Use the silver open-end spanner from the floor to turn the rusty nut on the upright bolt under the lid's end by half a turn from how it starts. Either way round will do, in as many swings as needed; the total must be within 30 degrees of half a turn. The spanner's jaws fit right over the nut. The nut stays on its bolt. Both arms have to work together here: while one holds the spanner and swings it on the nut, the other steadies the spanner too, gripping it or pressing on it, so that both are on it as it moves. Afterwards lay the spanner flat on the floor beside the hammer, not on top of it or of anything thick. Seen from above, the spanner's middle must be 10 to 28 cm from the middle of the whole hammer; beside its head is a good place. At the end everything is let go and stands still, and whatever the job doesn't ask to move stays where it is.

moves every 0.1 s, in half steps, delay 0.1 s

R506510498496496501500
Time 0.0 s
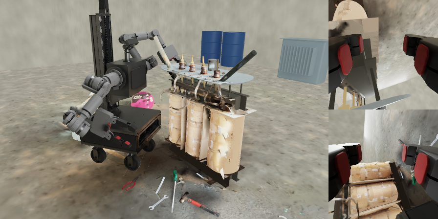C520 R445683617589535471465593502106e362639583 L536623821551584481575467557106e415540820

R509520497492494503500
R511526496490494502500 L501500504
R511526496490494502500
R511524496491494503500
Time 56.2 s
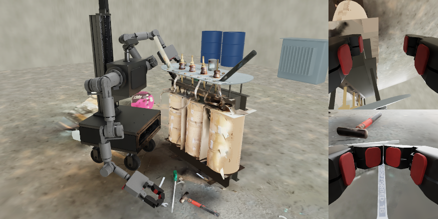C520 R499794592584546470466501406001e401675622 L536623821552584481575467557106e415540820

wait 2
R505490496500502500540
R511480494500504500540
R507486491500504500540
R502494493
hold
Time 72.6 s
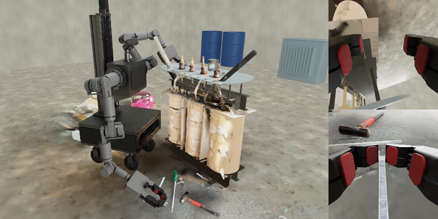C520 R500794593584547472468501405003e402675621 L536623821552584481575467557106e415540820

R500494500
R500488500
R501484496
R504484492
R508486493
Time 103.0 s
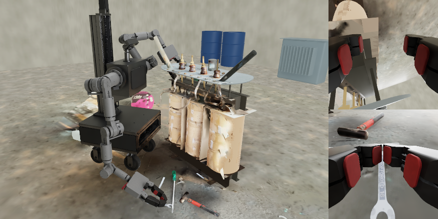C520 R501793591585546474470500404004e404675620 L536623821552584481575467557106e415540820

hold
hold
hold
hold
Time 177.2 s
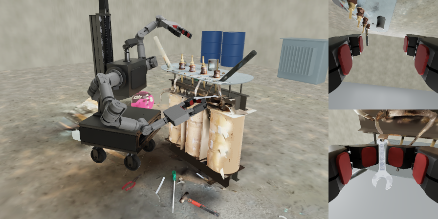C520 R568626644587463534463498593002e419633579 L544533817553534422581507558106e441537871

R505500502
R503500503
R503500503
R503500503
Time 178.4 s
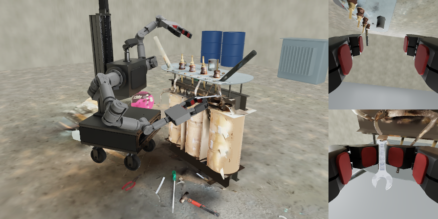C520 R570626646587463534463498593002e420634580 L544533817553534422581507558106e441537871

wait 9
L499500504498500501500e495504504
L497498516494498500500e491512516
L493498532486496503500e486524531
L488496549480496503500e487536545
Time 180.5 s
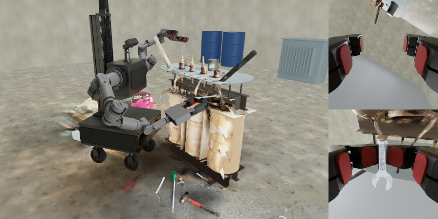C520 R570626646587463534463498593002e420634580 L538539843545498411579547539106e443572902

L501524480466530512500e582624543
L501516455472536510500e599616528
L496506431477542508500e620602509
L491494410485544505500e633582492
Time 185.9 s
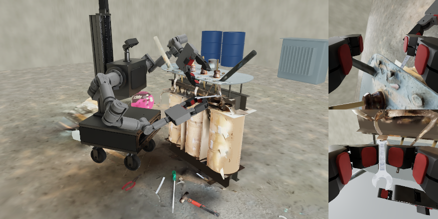C520 R570626646587463534463498593002e420634580 L560589645537542417457587525106e514554805

L510532469493492509500e492510471
L505526473494494506500e494508477
L503520478493496505500e496506482
L501516485495496504500e496504489
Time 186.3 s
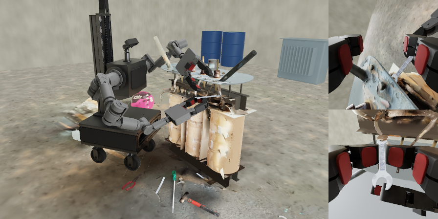C520 R570626646587463534463498593002e420634580 L562595639539540417450585517106e513555800

L501508491e497504492
L499504496e499502496
hold
hold
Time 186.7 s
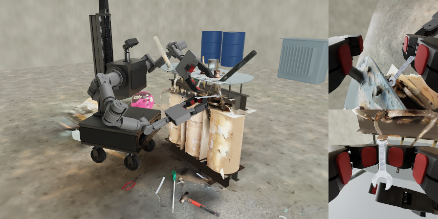C520 R570626646587463534463498593002e420634580 L562597637540539417449585515106e513556798

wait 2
L500504500
L500506500
L500506500
L500506500
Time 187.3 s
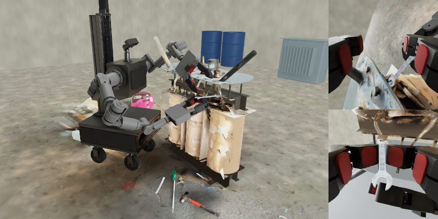C520 R570626646587463534463498593002e420634580 L562598637540539417449585515106e513556798

L502506499
L500506500
L500506500
L500506500
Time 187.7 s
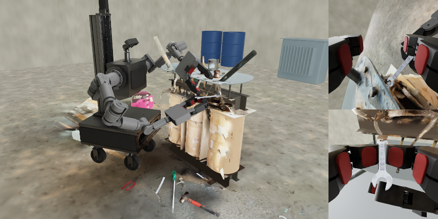C520 R570626646587463534463498593002e420634580 L562599637540539417449585515106e513556798

L500504500
L500504500
L500504500
L500504500
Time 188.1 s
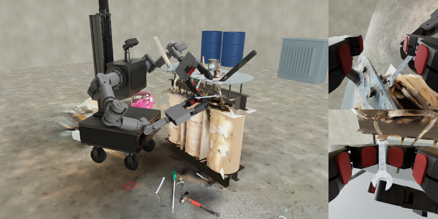C520 R570626646587463534463498593002e420634580 L562600637540539417449585515106e513556798

L500506500
L500506500
L500504500
L500504500
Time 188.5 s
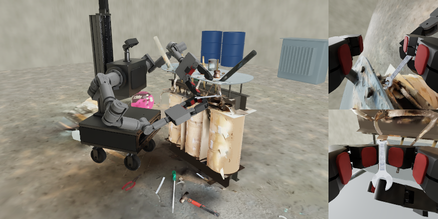C520 R570626646587463534463498593002e420634580 L562601637540539417449585515106e513556798

hold
hold
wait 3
L500504500
hold
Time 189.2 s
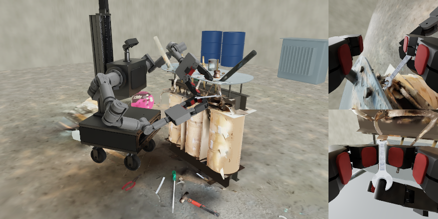C520 R570626646587463534463498593002e420634580 L562602637540539417449585515106e513556798

L500502500
L500504500
hold
hold
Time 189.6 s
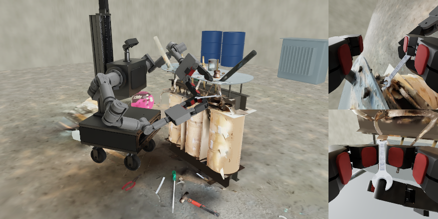C520 R570626646587463534463498593002e420634580 L562603637540539417449585515106e513556798

L502504499
L500504500
L500502500
hold
hold
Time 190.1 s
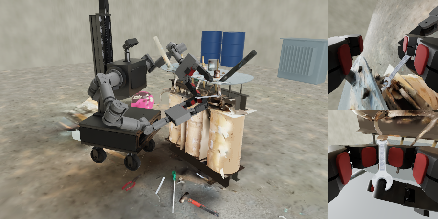C520 R570626646587463534463498593002e420634580 L562603637540539417449585515106e513556798

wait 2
L500502500
L500504500
R498500505500506500499 L496504506504500499500
R495500510500512500499 L494502513506502500500
R497500510500514500499 L495502515508502499500
R496500508502512499499 L496502512506500500500
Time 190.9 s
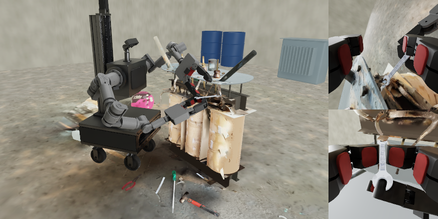C520 R570626647588463529468499595002e420636581 L561604639540541418449584518106e513556798

R496500508502512499499 L495502510506500500500
R499500509500512500499 L496500512506500500500
R498500507502510499499 L495500510504500499500
R498500505502508499499 L496500508504500499500
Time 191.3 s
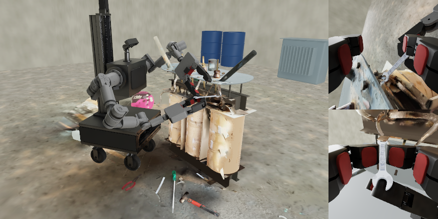C520 R569626649590463521477499597002e420641584 L561604641540545420449583521106e513556799

R499500504500508500499 L498500507506500498500
R499500504501508502499 L498502507
R499500504501506502499 L496502508504500499500
R499500504502506499499 L498500507
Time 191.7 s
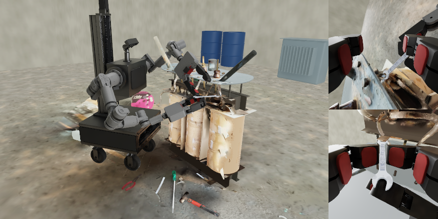C520 R569626650592463516482499598002e421644587 L560604642540547421450583524106e512555799

R499498504502506499499 L498500505502500499500
R499500504 L499500503
R499500504500504500499 L499500504502500499500
L498500505504500499500
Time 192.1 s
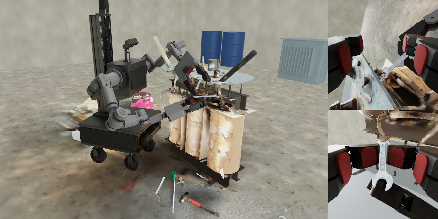C520 R569626650592463512486498599002e422646589 L560604643540547422450583525106e512554799

R499500504500504500499 L498500505
R499498504500506500499 L499502504
R499498504 L499500504504500499500
R499500504500504500499 L499500504
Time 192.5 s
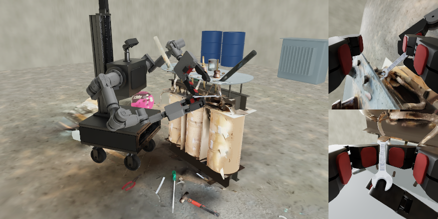C520 R569626651593463509489498599002e424648591 L559604644541549423451583526106e511554799

R499500503500506500499 L498502505
R499500503 L498500505501500497500
R499500504500504500499 L498500505
hold
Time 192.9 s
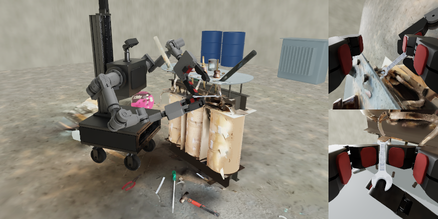C520 R569626652593463506492498600002e424649593 L559605645541549423452583528106e511553799

hold
hold
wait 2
Le517522494
Le529540492
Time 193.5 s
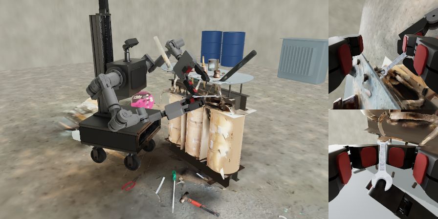C520 R569626652593463506493498600002e425650594 L558604646541549423452583528106e511553799

L504502501
hold
hold
hold
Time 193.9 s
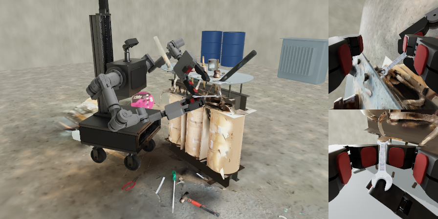C520 R569626652593463506493498600002e425650594 L559604646541549423452583528106e513556799

hold
R501498504500506500499 L500500506504498499500
R500500506500512500499 L498502511
R499502509502512499499 L494502513504500499500
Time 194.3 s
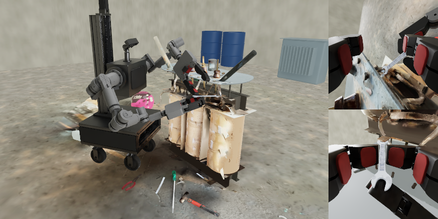C520 R569626653593463503496499600002e426651596 L559604646542550424453583529106e514557799

R499500509502510499499 L495500510506500498500
R501500508500510500499 L497500510505500496500
R500500506500510500499 L496500508505500496500
R500500506500508500499 L498500507
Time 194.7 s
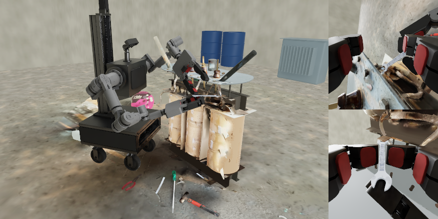C520 R569626654593463495504498600002e428656603 L558604649543552426454583532106e512555799

R500500506500506500499 L498500507
R500500506500506500499 L500498506502498499500
R499500504500506500499 L498500507504498499500
R499500504502506499499 L498500505
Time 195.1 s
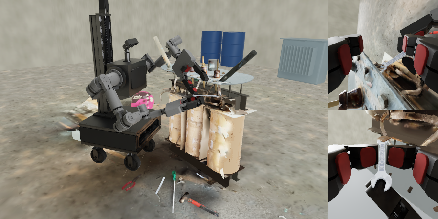C520 R569626655592463491509498600002e430658609 L558605650544553427455583533106e512554799

R501500504500506500499 L499500504
R499500504 L499500504501500497500
R501500502500504500499
R501500502 L499498504
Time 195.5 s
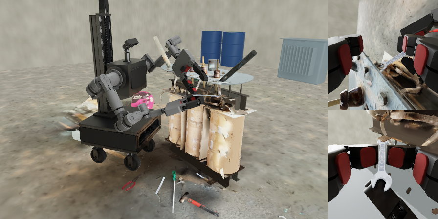C520 R569626656592463488513498599002e431660613 L557605651545553428456583534106e511554799

R499500504500504500499 L499498504
R501500504500506500499 L499500504501498497500
R501500504 L499500504
R499500504500504500499 L499498504
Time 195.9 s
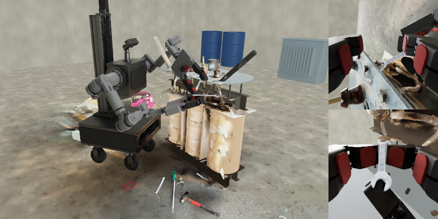C520 R569626657592463485516498599002e432661616 L557605652546553429457583534106e510553799

R499500504500506500499 L500500506
R499500504500506500499 L500500506501500497500
hold
hold
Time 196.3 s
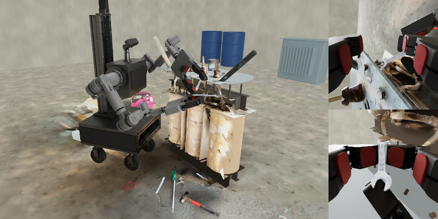C520 R569626657591463482519498598002e433662620 L557605653546553429458584535106e510552800

hold
hold
hold
hold
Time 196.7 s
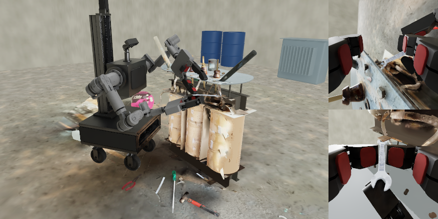C520 R569626657591463482519498598002e433662621 L557604653547553429458584535106e510552800

hold
R501500504500506500499 L499500504
R502500506500510500499 L498500507501500497500
R501498508500508500499 L499500509503500497500
R502498506500508500499 L499500509
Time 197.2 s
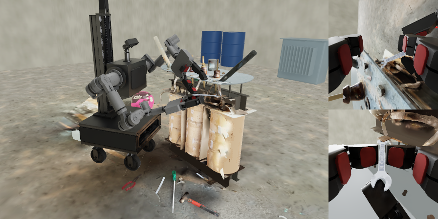C520 R569626658590463478523498597002e434663625 L557605654547553429459584535106e510552801

R502500506500508500499 L500500506501498497500
R500500506 L500500506
R499498504500504500499 L499500504501500497500
hold
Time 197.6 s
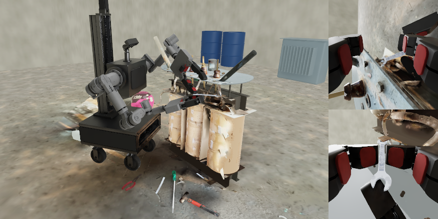C520 R569626659589463474528498596001e435664631 L557605655549553430461584536106e509550801

R501500504500504500499 L499500503
R501500504500506500499 L498500505502500499500
R501498504500506500499 L499500504503500497500
R501500504500506500499 L499500504
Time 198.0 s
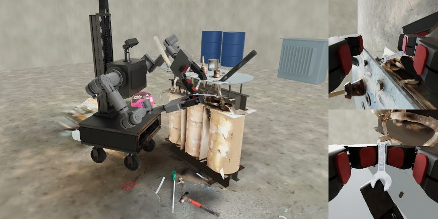C520 R570626660588463471531498595002e436664635 L557605656549553431461584537106e509550801

R501500504 L499500504
R499498504500506500499 L499500504501500497500
R502500506500506500499 L499500504
R502498506500506500499 L499500504503502497500
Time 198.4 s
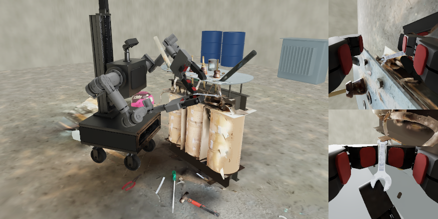C520 R570626661587463467535498594002e437664640 L557605657550553431463585538106e508549802

R501500504500506500499 L499500504
R499498504 L499500504
hold
hold
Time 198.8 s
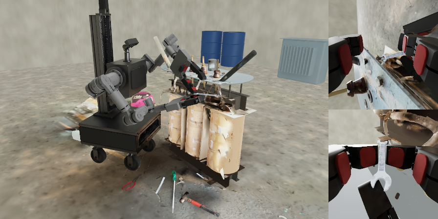C520 R570626661586463465538498593001e438663644 L557605658550553432465585540106e508549802

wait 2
R496500499 L500492500
R490500502 L500484500
R482500504 L500486500
R477502502 L500490500
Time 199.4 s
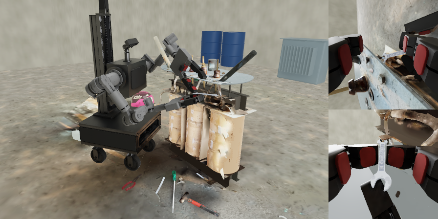C520 R569625661586463464538498593001e437663644 L557603658550553432464585539106e508549802

R477500502 L500492500
R477500502 L500494500
R482500492497488503499 L500494489497500503500
R488500479494476506499 L501492478493498509500
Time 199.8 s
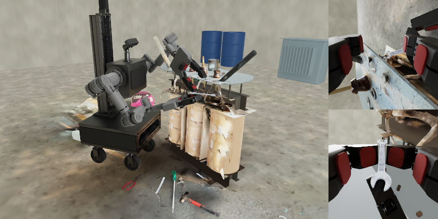C520 R564625662586463466536498593001e435665640 L557601658550553432464585539106e508549802

R494502477492478507499 L501492478493498509500
R496502476495478504499 L500500477495500508500
R497502475498472501499 L503500473495502510500
R499502479500476500499 L500502477495502508500
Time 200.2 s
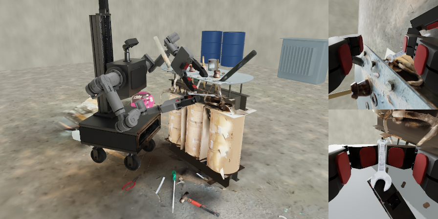C520 R562625657592465483519503598001e429662617 L558600653547553429458584535106e509551800

R499502475500478500499 L503502478492502507500
R501502474498472501499 L506500475488502509500
R503502478498478501499 L505500479490502508500
R502500476498478501499 L507498478489502506500
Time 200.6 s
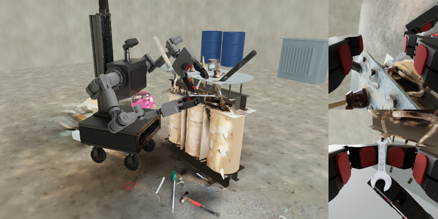C520 R562625652594465499502503600001e423652596 L558600648543551426454583530106e512555799

R503500478500474500499e473430427 L507498474488502507500
R504502477498478501499e479436442 L507498478489502506500
R506498476497476499499 L509500478489500504500
R506500476500472500499 L510498475488500502500
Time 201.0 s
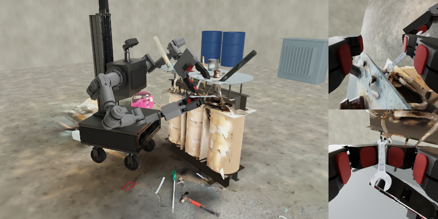C520 R563625647592465516484502599002e418641583 L559600643540546421450583524106e515558799

R504500477498478501499 L507498478490500502500
R506498481497478499499 L510498479489500500500
R510500479499476498499 L511498479487500500500
R508500482498478501499 L514500480487498500500
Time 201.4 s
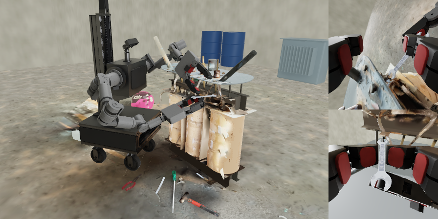C520 R565625643588464532466502594002e415632577 L561599638540540417449585517106e516561799

R504496492498488501499 L509500488494498500500e494494496
R504496494497490499499 L507500489498500501500
R507500489499486498499 L510498486496498501500
R507498491499486498499 L510498486494498502500
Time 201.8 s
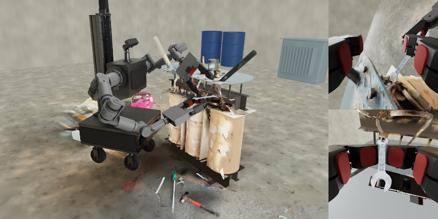C520 R566625640584465542456503590002e417628576 L564599636541536416448585512106e516561798

R504496494500486500499 L509500488
R504496494500488500499 L509500488496498501500
R504498494500490500499 L507502491e493496492
R503500497500492500499 L505500492496498501500
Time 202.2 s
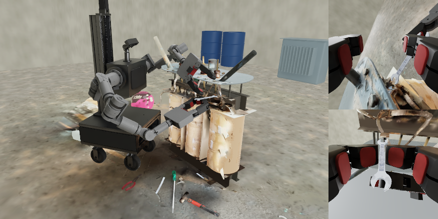C520 R567625638580465549449502586002e422626577 L566599633541535416447584508106e516563796

R503498497500492500499 L508500493
R505498496500492500499 L506498494
R504498499499492498499 L506500494498500501500
R503498497500494500499 L504500494
